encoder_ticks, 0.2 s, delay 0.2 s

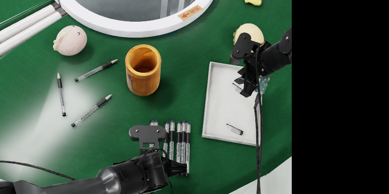R joints -8 123 -97 22 62 -79, 465 -279 75, 19 29 -94, -89 45 -4, 25. L joints -65 112 -72 20 47 -75, 227 -32 44, 32 -5 -95, 2 100 -4, 5. Camera 7 -9 850, 45 -1 -89, 0 -100 2
1960,3446,945,2298,2752,1150,25,1307,3318,1224,2276,2583,1192,5

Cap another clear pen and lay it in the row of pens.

1928,3467,929,2270,2765,1206,26,1295,3317,1222,2339,2618,1123,0
